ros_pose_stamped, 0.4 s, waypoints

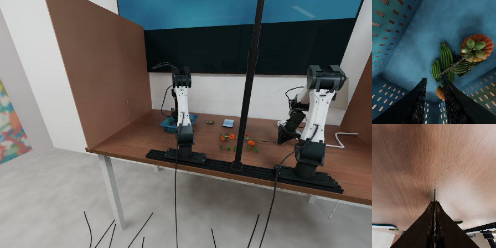R 302 -245 21, -4 31 -95, -99 -12 0, 1. L 363 397 33, -1 -1 -100, 61 -79 0, 32. Camera -597 77 459, 89 25 -38, 27 -96 0
right_pose: {position: {x: 0.3017, y: -0.2445, z: 0.0213}, orientation: {x: -0.737, y: 0.657, z: 0.121, w: 0.104}}
right_gripper: {position: 0.0006}
left_pose: {position: {x: 0.3632, y: 0.3972, z: 0.0330}, orientation: {x: 0.947, y: 0.321, z: -0.008, w: 0.002}}
left_gripper: {position: 0.0318}

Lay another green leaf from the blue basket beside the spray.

right_pose: {position: {x: 0.3017, y: -0.2446, z: 0.0211}, orientation: {x: -0.736, y: 0.657, z: 0.121, w: 0.104}}
right_gripper: {position: 0.0004}
left_pose: {position: {x: 0.3627, y: 0.3969, z: 0.0193}, orientation: {x: 0.948, y: 0.319, z: -0.011, w: 0.002}}
left_gripper: {position: 0.0331}
